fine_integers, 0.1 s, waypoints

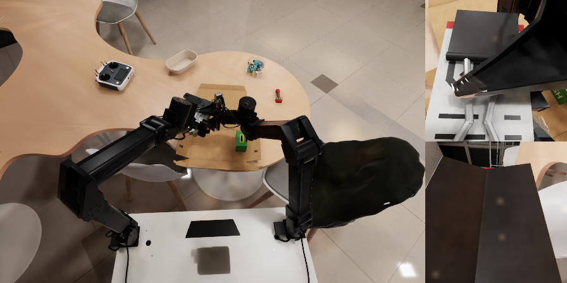R 394 33 194, 9 100 0, -2 0 -100, 54. L 372 47 194, 63 -37 -68, -51 -86 0, 70. Camera -145 12 875, 53 -3 -85, -5 -100 1
39424,3344,19394,-15663,895,-528,5374,37234,4709,19371,26052,-7119,11415,6978

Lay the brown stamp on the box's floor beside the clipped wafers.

39267,889,19387,-15672,938,-654,5544,37291,4694,19430,25974,-7112,11440,5886
